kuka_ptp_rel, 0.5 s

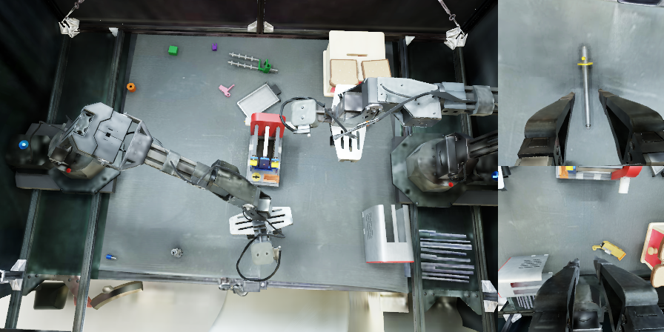R joints -1 -15 12 0 87 0, -1 -171 258, 1 9 -100, 100 -1 0, 16. L joints -16 34 -6 -17 47 73, -188 -37 28, -29 -20 -94, -19 97 -14, 27. Camera -277 1 1035, 26 2 -97, 4 -100 -1

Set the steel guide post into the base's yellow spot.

R: GRIP(15.5)
L: PTP_REL {A1 -0.16, A2 0.68, A3 -0.04, A4 -0.12, A5 -0.65, A6 0.07}
L: GRIP(27.6)
